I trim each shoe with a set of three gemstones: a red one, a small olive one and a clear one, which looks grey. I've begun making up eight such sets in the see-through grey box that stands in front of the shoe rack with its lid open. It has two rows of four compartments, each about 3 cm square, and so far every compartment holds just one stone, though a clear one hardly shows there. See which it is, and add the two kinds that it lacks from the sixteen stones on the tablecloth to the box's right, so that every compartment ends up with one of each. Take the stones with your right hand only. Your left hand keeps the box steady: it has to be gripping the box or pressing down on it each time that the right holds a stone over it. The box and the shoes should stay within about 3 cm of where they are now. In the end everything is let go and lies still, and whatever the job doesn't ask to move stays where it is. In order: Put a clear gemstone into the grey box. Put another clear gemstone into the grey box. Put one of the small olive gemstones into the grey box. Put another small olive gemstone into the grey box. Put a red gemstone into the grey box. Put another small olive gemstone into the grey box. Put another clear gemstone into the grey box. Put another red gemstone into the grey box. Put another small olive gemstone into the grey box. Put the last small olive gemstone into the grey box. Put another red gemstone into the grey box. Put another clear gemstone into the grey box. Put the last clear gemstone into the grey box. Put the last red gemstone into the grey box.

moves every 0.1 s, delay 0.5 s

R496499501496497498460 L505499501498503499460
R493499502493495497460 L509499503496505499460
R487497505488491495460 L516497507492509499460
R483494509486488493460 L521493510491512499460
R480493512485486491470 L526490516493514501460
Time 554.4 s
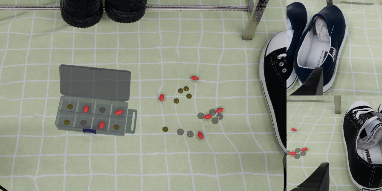C565 R576647293496541591600498505100 L423649291493542590600501507100

R479494515485485491487 L527490519494515502465
R479495517485485490500 L529492523495515504481
R478498519485485490500 L531494525497516505500
R477501520485485490500 L532497526499517506500
R476504520484485490500 L533500527500516505500
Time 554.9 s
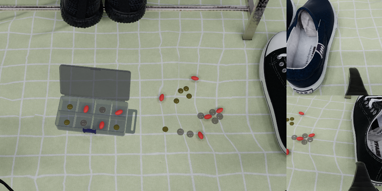C565 R571648294489558581598494517026 L429650293503553585600502495020

R475507520484485490500 L533504526500517504500
R474510520484485490500 L534506525501517504500
R473513520484485489500 L534510523502518502500
R473515521484485489500 L533512521502519501500
R473517521484485489500 L532514517502519499500
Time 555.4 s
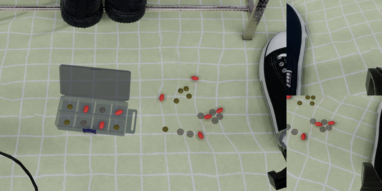C565 R562648301484577562591487540024 L441651301517561577596508472000

R474519520484484489500 L531515515502518497500
R474520519485484489500 L527514512503517494500
R474522517484484490500 L523512510504515492500
R483515510489489493500 L517505506504511494500
R485514508490490494500 L514503503504509494500
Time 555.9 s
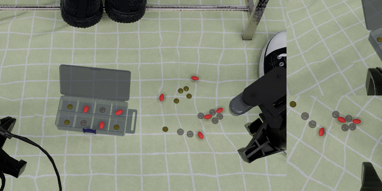C565 R551655310486592537579488560024 L453657309532563571586512450000

R486514508490491494500 L510504502503507494500
R485514509490491494500 L509505501502507493500
R489510505492493496500 L508503500502505495500
R491509503493494496500 L506502499502504495500
R492508503494494496500 L504502499501503495500
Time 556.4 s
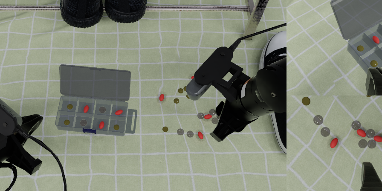C565 R543662317492598518565491575024 L461663312549559564576507436000

R492508503494494497500 L503501498501502495500
R494507503494494497500 L504501497501503495500
R495507503495495497500 L504501497501503496500
R494506502495495497500 L503501497501502496500
R494506502495495497500 L503501497501502496500
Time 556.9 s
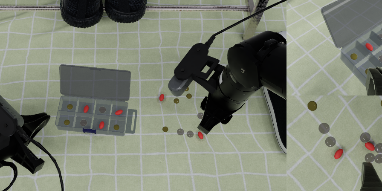C565 R538667319497600507558496581024 L463664314557553563573503432000

R495505502496496498500 L503501497501502496500
R497503501497497499500 L503501497
R499501500 L503501497
L502501496
L502502496
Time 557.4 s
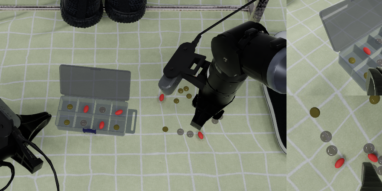C565 R536669321500600501553499585024 L463664314561549563572501430000

L501501497
hold
hold
hold
hold
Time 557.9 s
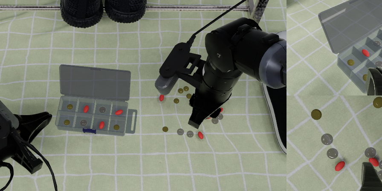C565 R535670322501600499551500586024 L464664313562547563571499430000

hold
R497506500500498500500 L506507504
R495511501500496500500 L510512508
R494513501500495500500 L510512510
R495514502501496500500 L505510511
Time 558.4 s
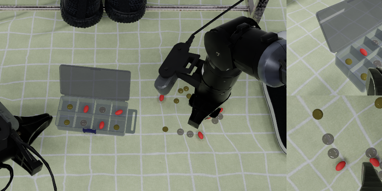C565 R535670321501600498551501586024 L464664313563547562571499429000

R497513503 L502508509
R498511502 L501506507
R500510500 L501504506
R501510499 L501505506
R502510498 L501505506
R502509498 L501505506
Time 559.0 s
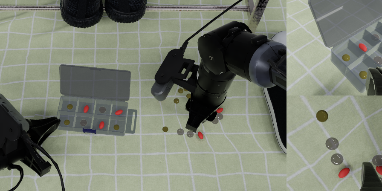C565 R534675321502600497546502589024 L466670313563548561570497429000

R502509499 L500507505
R501508499 L500508504
R501506498 L499507503
R502504498 L499507502
R502503498 L498507502
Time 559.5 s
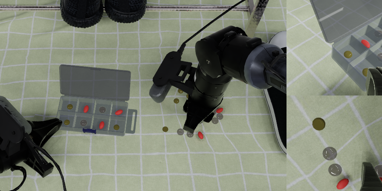C565 R533677322502600498546501589024 L467672314564546562570498429000

R502503498 L498507502
R502503498 L498507502
R501502499 L498507502
R501502499 L498507502
R501502499 L498507502
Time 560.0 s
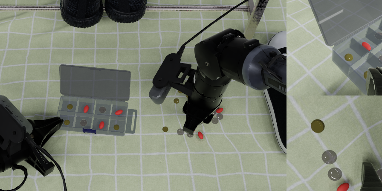C565 R533679322502600498546501589024 L467672315564546562570499429000

R501502499 L498507502
R501502499 L498507502
R501502499 L498507502
R501502499500500500477 L498506502499499502500
R501502499500500500477 L498507502
R501502499499500500489 L498507502
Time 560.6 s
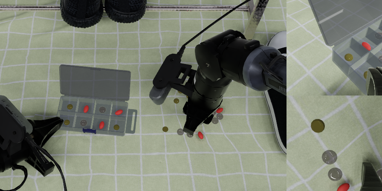C565 R533679322502600498546501589024 L467672315564546562570499429000

R501502499499500500489 L498506502
R500502498499500500489 L498506502
R501490499 L498507502
R501478499 L498507502
R497474499500509500490 L498507502
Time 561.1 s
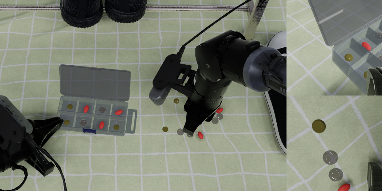C565 R533679322501600499546501589012 L467672315564546562570499428000

R491470501501517500490 L498506502
R479471505503525501490 L498506502
R471473505503527501490 L498507502
R466476505503527501490 L498507502
R465480505503527501490 L498506502
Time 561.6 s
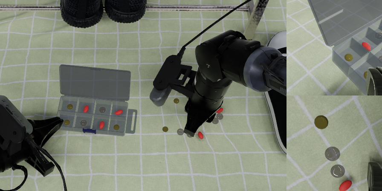C565 R534677320502600496546502589012 L467672315564546562570499428000

R465485504502527501490 L498506502
R465487504502528501490 L498507502
R464488504502528500490 L498507502
R464489504502528500490 L498507502
R465491503502527501490 L498507502
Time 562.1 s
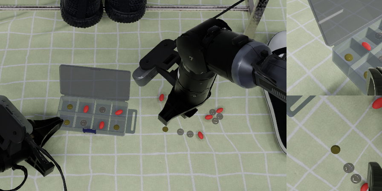C565 R523670321501600498574500567012 L467672315564546562570499428000

R468492503502525501490 L498506502
R476492503502519501490 L498507502
R480492504501516500490 L498507502
R483492504501514500490 L498506502
R484492504502513501490 L498506502
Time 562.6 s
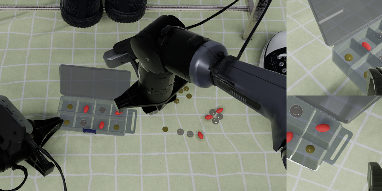C565 R508669321501600500593499536012 L467672315564546562570499428000

R487493503502511501490 L498507502
R489492503502510501490 L498507502
R491492503501507500490 L498507502
R491492504501510500490 L498506502
R492493504501513500490 L498506502
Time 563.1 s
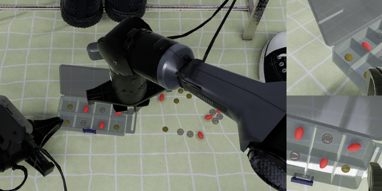C565 R500670321501600500599499514012 L467672315564546562570499428000

R491494504502516501490 L498507502
R493493503502513501490 L498507502
R495492503502508501490 L498507502
R497490504502504501490 L498507502
R498490504 L498506502
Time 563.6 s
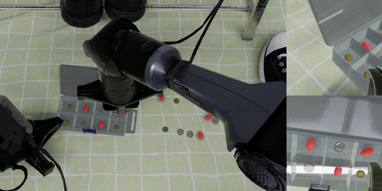C565 R496671321501600500600499502012 L467672315564546562570499428000

R498490505 L498506502
R498490505 L498507502
R499491503 L498507502
R499494501 L498506502
R500495501 L498506502
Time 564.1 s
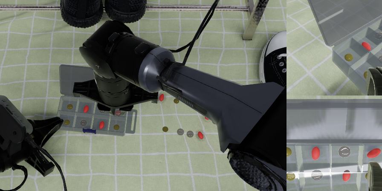C565 R495672321501600500600499492012 L467672315564546562570499428000

R500496500 L498507502
R499497500 L498507502
R499498500 L498506502
L498506502
L498507502
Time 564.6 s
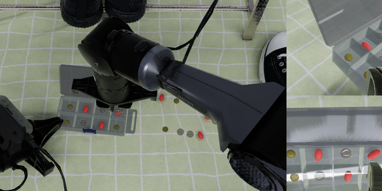C565 R495670322501600501600499490012 L467672315564546562570499428000

R500506500 L498507502
R500512500 L498507502
R500514499 L498506502
R501516499 L498507502
R501514499 L498507502
R501511499 L498506502
R501510499499500499514 L498507502
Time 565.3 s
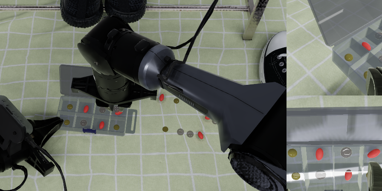C565 R494670322501600501600499490012 L467672315564546562570499428000

R502511498499500499506 L498507502
R502510498 L498506502
R502510498 L498506502
R501508499 L498507502
R501505499 L498507502
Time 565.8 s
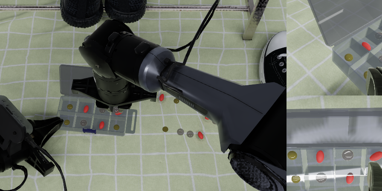C565 R494671322500600502600500490014 L467672315564546562570499428000

R500503500 L498507502
R500491499 L498506502
R500481499 L498506502
R504480499500492499500 L498507502
R508479500500485500500 L498507502
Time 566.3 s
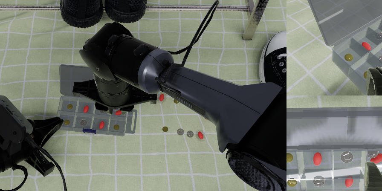C565 R495673322501600501600499490018 L467672315564546562570499428000

R515481499500479500509 L498507502
R521484495500476500509 L498506502
R527489494499477500505 L498506502
R527492494499477500500 L498507502
R525494495499477501500 L498507502
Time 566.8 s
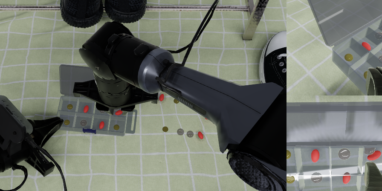C565 R495671321502600501600498496018 L467672315564546562570499428000

R524495494500477502500 L498506502
R524497494500477502500 L498506502
R524497494500477502500 L498507502
R524498495500476502500 L498507502
R524499495500476502500 L498507502
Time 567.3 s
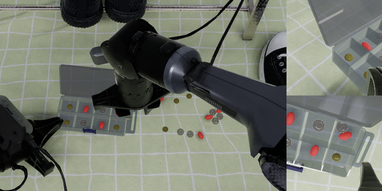C565 R506668318504600499596497529026 L467672315564546562570499428000

R523501495500477502500 L498507502
R523503495500477502500 L498506502
R518506496500477502500 L498506502
R513508498500477502500 L498507502
R506510500500485502500 L498507502
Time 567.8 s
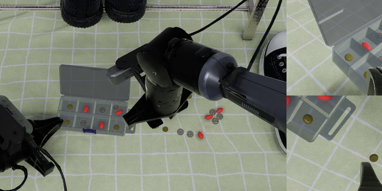C565 R517669315504600498581498558026 L467672315564546562570499428000

R501510501500492502500 L498506502
R499507502500497502500 L498506502
R499508501 L498507502
R500509500 L498507502
R500509500 L498506502
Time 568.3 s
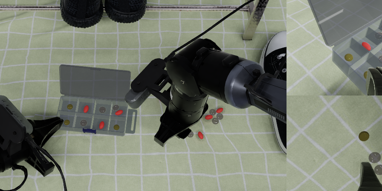C565 R525673313504600498559500581026 L467672315564546562570499428000

R500509500 L498506502
R500508501 L498507502
R500507501 L498507502
R500506500 L498507502
R500505500 L498506502
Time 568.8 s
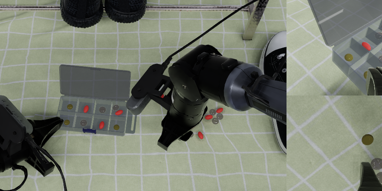C565 R524676313503600498557500582026 L467672315564546562570499428000

R500503500 L498506502
L498507502
L498507502
L498506502
L498506502
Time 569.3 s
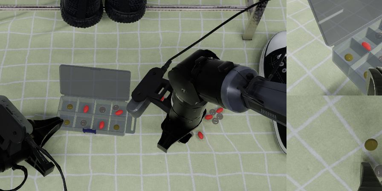C565 R524679313503600498557500582026 L467672315564546562570499428000

L498507502
L498507502
L498506502
R500501500500501500474 L498506502
R500501500500501500474 L498507502
R500501500500500500488 L498507502
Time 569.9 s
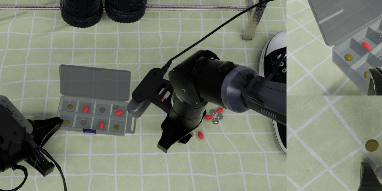C565 R524679313502600498557500582026 L467672315564546562570499428000

R500501500500500500489 L498507502
R500501500500500500489 L498506502
R501489500 L498506502
R501477500 L498507502
R498474499500508500490 L498507502
R493473501501516500490 L498506502
R484475502501521501490 L498506502
R478476502501523501490 L498507502
R473478502501523501490 L498506502
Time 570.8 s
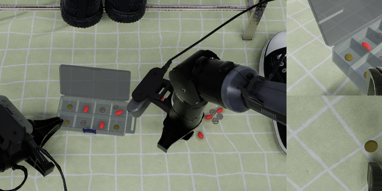C565 R525678313502600498557500582012 L467672315564546562570499428000

R472482502501523500490 L498506502
R471487501501523500490 L498507502
R471490500500523499490 L498507502
R471492501501523499490 L498506502
R472492501501523499490 L498507502
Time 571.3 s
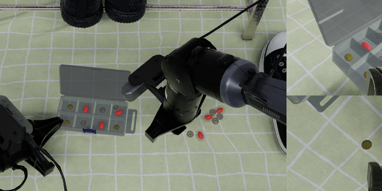C565 R519670313501600498577500564012 L467672315564546562570499428000

R472494502501523499490 L498507502
R472494502501523499490 L498506502
R474496502501522499490 L498506502
R478497501501519499490 L498506502
R482497501501516499490 L498507502
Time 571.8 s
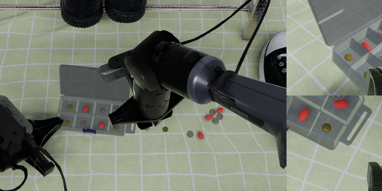C565 R507668313501600497594500535012 L467672315564546562570499428000

R486498501501517499490 L498507502
R489498502501519499490 L498506502
R493497502501514499490 L498506502
R497498502502508499490 L498507502
R498500501 L498507502
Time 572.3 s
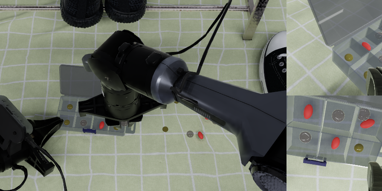C565 R496669314501600497600499506012 L467672315564546562570499428000

R498502502 L498506502
R499504501 L498506502
R499503501 L498507502
L498507502
L498506502
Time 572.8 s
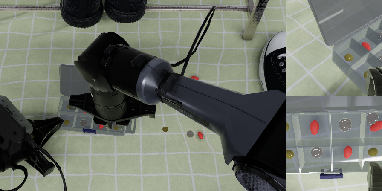C565 R494671314502600497599498489012 L467672315564546562570499428000

R500497501 L498506502
R500497501 L498507502
R500497501 L498507502
R500498501 L498506502
R500498500 L498506502
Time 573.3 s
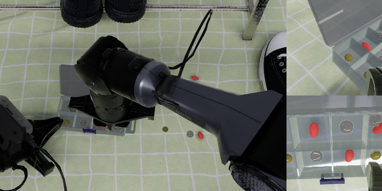C565 R494673314502600497599498489012 L467672315564546562570499428000

R500498500 L498507502
R500498500 L498507502
L498506502
L498506502
L498507502
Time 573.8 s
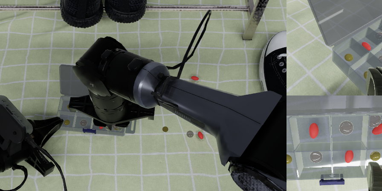C565 R494673314503600498599497489012 L467672315564546562570499428000

L498507502
L498507502
R500502500 L498506502
R500505500 L498506502
R500505500 L498507502
R500504500 L498507502
R500503500499500500514 L498506502
R500503500499500500506 L498506502
R500503500 L498507502
R500503499 L498507502
R500503499 L498506502
R500503499 L498506502
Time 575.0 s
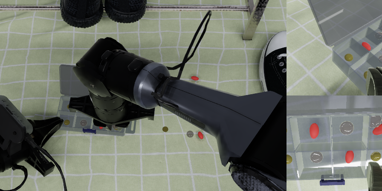C565 R494673314502600498599497489014 L467672315564546562570499428000

R500502499 L498507502
R500493499 L498507502
R500483499 L498506502
R505481500500492500500 L498507502
R509480502500484501500 L498507502
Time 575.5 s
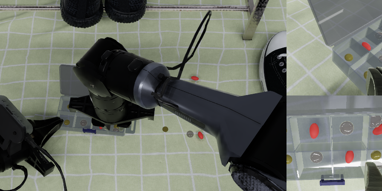C565 R494673314502600498599497489018 L467672315564546562570499428000

R517482502501479501506 L498506502
R527486501500477500506 L498506502
R531492501500477500500 L498507502
R531495502500477501500 L498507502
R530498503501477501500 L498506502
R529500503501476501500 L498506502
R529502503501476502500 L498507502
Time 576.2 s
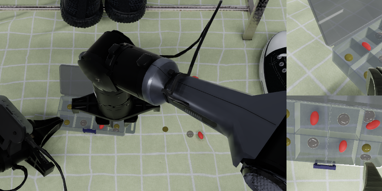C565 R498668313503600497600497509023 L467672315564546562570499428000

R528504503501476502500 L498507502
R522507503501477502500 L498506502
R516509502501477502500 L498506502
R508511502501484502500 L498507502
R503511502502491501500 L498507502
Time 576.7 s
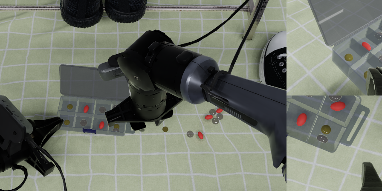C565 R511669313504600497591498541023 L467672315564546562570499428000

R500507503502497501500 L498506502
R500507502 L498506502
R501509501 L498507502
R501509501 L498506502
R501509501 L498506502
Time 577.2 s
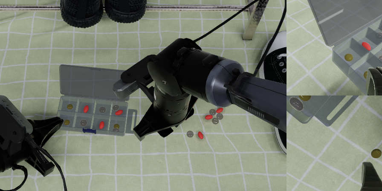C565 R518673313503600497577500564023 L467672315564546562570499428000

R501509501 L498507502
R501508501 L498507502
R501507501 L498506502
R501506501 L498506502
R501504500 L498507502
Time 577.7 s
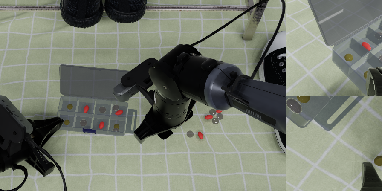C565 R517676313502600498577500564023 L467672315564546562570499428000

R502502500 L498507502
L498506502
L498506502
L498507502
L498507502
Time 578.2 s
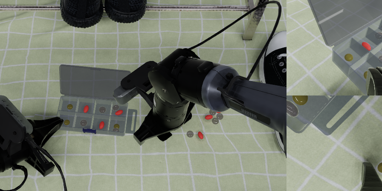C565 R517679313502600498577500564023 L467672315564546562570499428000

L498506502
L498506502
R501501500500500500477 L498507502
R501501500500500500477 L498507502
R501501500500500500491 L498506502
R501501500499500500491 L498506502
R501501500499500500491 L498507502
L498507502
R501489500 L498506502
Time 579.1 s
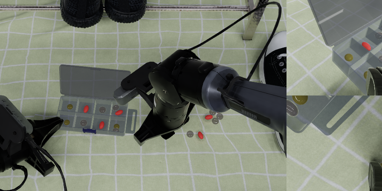C565 R517679313502600498577500564010 L467672315564546562570499428000

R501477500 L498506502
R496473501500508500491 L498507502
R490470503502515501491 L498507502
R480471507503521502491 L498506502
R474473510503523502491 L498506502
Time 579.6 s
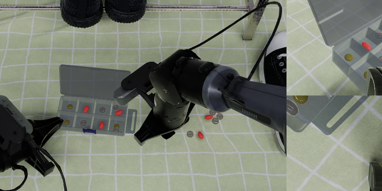C565 R518679314501600498577500564010 L467672315564546562570499428000

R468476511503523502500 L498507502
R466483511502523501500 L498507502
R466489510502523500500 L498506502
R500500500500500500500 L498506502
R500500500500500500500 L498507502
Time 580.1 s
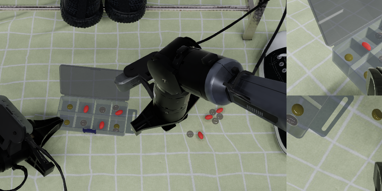C565 R515671315502600498588499547000 L467672315564546562570499428000

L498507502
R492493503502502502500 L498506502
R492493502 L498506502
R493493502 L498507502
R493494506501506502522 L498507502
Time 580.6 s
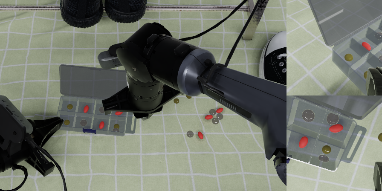C565 R510670317503600498595498532000 L467672315564546562570499428000

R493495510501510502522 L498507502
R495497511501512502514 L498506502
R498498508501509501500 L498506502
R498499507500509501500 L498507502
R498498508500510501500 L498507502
